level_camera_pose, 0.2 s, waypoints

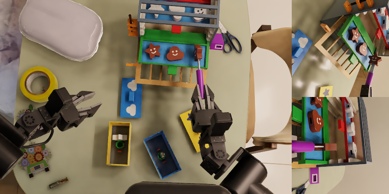R 163 984 243, -9 25 96, 99 12 6, 18. L -152 965 207, 69 57 45, 55 0 -84, 29. Camera 1168, 0 97 22, 100 0 0
R541746311491525596599512506018 L462741302569557545555500416029

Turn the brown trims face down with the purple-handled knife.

R541745311494526597600496507000 L462741302569557545555500416030
